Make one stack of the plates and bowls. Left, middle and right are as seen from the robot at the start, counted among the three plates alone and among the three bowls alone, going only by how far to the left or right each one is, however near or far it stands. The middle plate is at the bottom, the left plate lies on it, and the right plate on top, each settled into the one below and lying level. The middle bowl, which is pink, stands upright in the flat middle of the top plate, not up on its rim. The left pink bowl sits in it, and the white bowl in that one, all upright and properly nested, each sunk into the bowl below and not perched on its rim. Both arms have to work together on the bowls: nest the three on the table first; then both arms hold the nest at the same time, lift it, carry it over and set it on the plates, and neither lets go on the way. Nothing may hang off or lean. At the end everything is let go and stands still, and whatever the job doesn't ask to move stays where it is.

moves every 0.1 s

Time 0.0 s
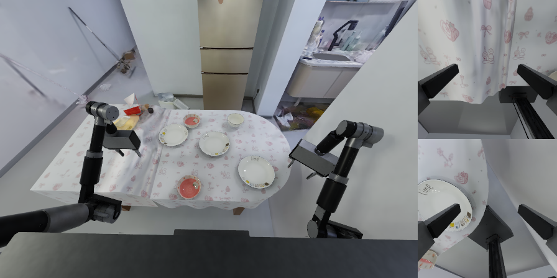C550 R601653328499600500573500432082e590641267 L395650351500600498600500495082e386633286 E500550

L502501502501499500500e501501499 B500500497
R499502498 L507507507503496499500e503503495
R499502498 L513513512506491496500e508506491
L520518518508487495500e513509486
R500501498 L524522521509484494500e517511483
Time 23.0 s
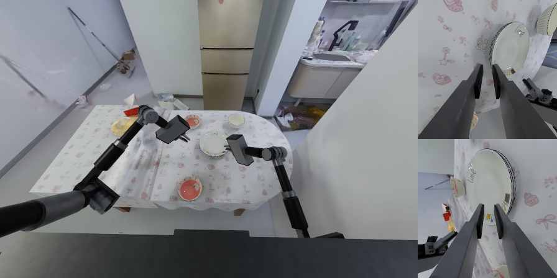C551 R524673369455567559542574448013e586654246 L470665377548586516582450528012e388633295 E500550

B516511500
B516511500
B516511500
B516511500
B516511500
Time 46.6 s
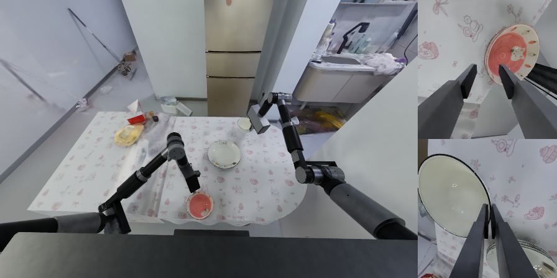C552 R563674403492597522531524408003e582619300 L477671305514596475548471417030e405643277 E500550

L499488503
L500494502
hold
hold
hold
L489503504498494498500e482500500
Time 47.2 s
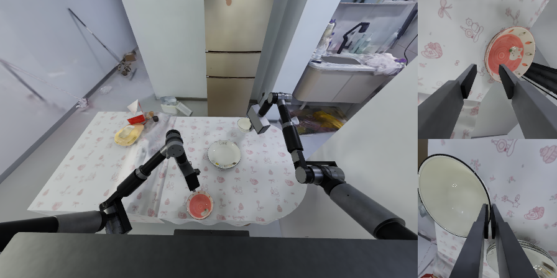C552 R563674403492597522531524408003e582619300 L476669306516595475549470418030e403642278 E500550

L465505512493481495500e444498500
L446500518491472493500e418491499
L453495517494478495500e432489497
L477497509498491499500e471493499
L495500502
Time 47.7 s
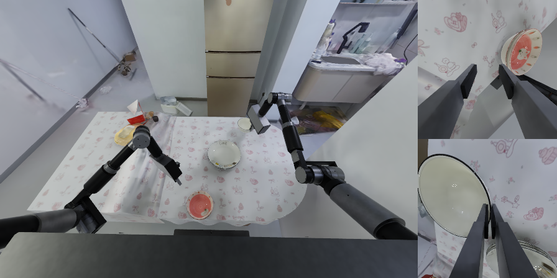C552 R563674403492597522531524408003e582619299 L459669313531591473569458441030e378640278 E500550

hold
hold
hold
R498498498e500502498
R494494491500499499499e499507494
R488489481501498499499e498513488
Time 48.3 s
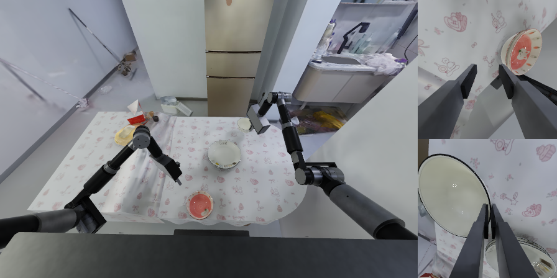C552 R561672400493597523532524408003e582621298 L459669313531591473569458441030e378639278 E500550

R480485471501497500499e497519482
R473483460501496500499e497522478
R467482450500494500499e496523475
R464481441500492500499e496523473
R463481434501492500499e497523471
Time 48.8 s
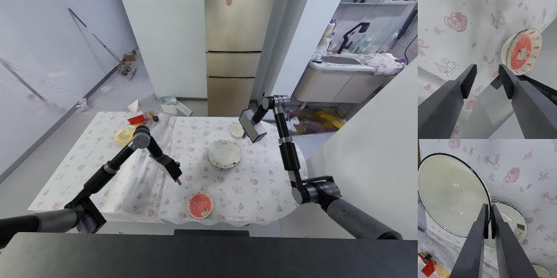C552 R544661374490597523541525412003e580632286 L459669313531591473569458441030e378639278 E500550

R465483431501491500499e497521471
R470486433500491500499e497518474
R476488441500492500499e497514478
R483491454500493500499e498510483
R490495472500496500499e499505490
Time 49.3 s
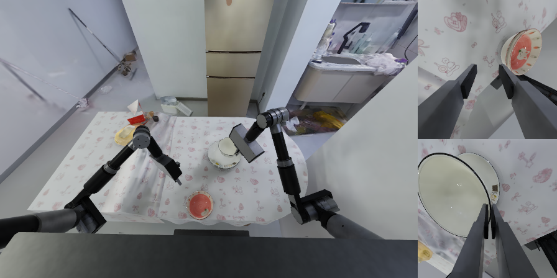C552 R530655343487597520554524419003e578641274 L459669313531591473569458441030e378639278 E500550

R496498490e499502496
R499499498
hold
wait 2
R494501493500499500499e499501498
R479505474500497499499e497505490
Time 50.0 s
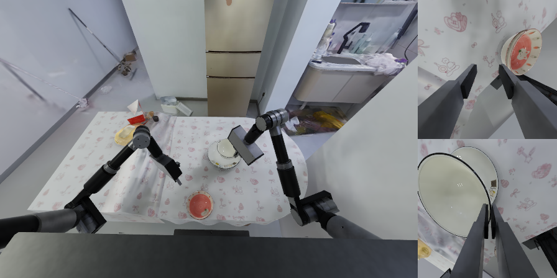C552 R527655339487597521555524420003e578642271 L459669313531591473569458441030e378639278 E500550

R462508450500493498499e493509482
R451510429501490499499e491511475
R448510413501489500499e492512470
R453509406500488500499e491511471
R462506411499488501499e492508473
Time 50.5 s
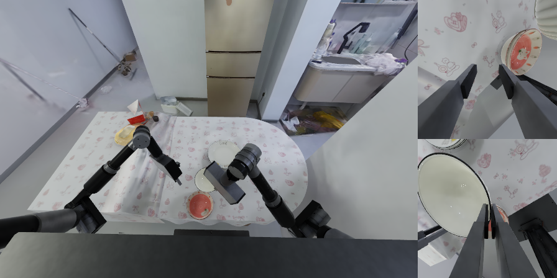C552 R502660297484597518569524432003e574647259 L459669313531591473569458441030e378639278 E500550

R473503426499491501499e493506479
R485501454500495501499e496503487
R495500483e499501495
R500500497
hold
